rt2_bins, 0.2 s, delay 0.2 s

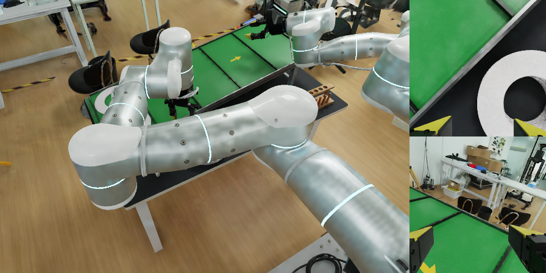R 938 -252 265, 75 57 -34, 65 -74 17, 85. L 650 265 150, 1 -1 -100, -70 -72 0, 59. Camera -86 567 958, 57 -31 -76, -49 -87 -1

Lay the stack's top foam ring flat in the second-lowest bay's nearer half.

0 128 128 128 128 128 128 0 108 120 130 128 128 128 78
